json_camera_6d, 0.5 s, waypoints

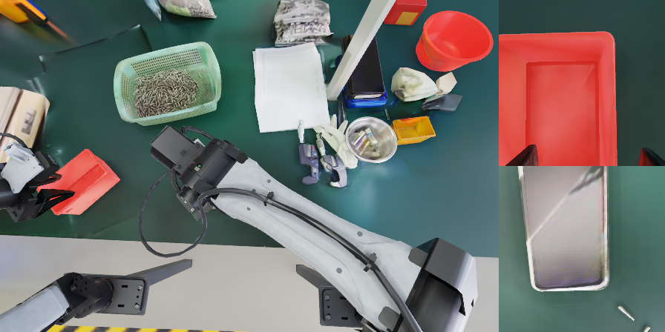R -76 47 518, -12 15 98, 75 -63 19, 98. L -424 44 505, 31 -7 95, 70 69 -18, 51. Camera 609, -1 -31 -95
{"right": {"position": [-0.076, 0.047, 0.518], "rotation": [-0.645, -0.763, 0.034, 0.755, -0.629, 0.185], "gripper": 0.098}, "left": {"position": [-0.424, 0.044, 0.505], "rotation": [0.640, -0.723, -0.262, 0.702, 0.688, -0.185], "gripper": 0.051}}

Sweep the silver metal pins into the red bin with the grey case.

{"right": {"position": [-0.122, 0.024, 0.566], "rotation": [-0.656, -0.754, 0.013, 0.742, -0.642, 0.191], "gripper": 0.098}, "left": {"position": [-0.424, 0.074, 0.527], "rotation": [0.623, -0.728, -0.286, 0.713, 0.679, -0.176], "gripper": 0.050}}
